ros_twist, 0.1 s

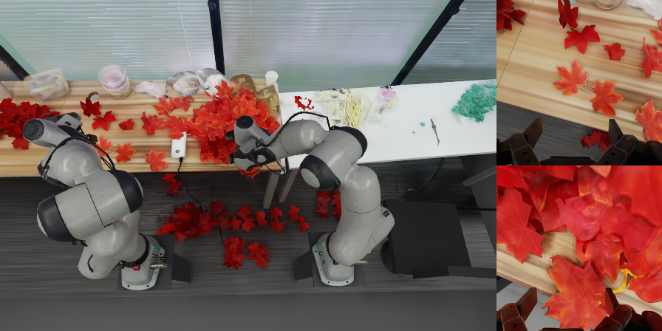R 439 -29 40, 2 -1 -100, 42 -91 2, 88. L 420 658 248, 37 10 -93, 26 -97 0, 87. Camera -175 -14 1323, 41 -3 -91, -2 -100 2

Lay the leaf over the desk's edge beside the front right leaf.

right_twist: {linear: {x: -0.002, y: -0.005, z: -0.019}, angular: {x: 0.00, y: 0.00, z: 0.00}}
right_gripper: {position: 0.088}
left_twist: {linear: {x: 0.000, y: 0.000, z: 0.000}, angular: {x: 0.00, y: 0.00, z: 0.00}}
left_gripper: {position: 0.088}
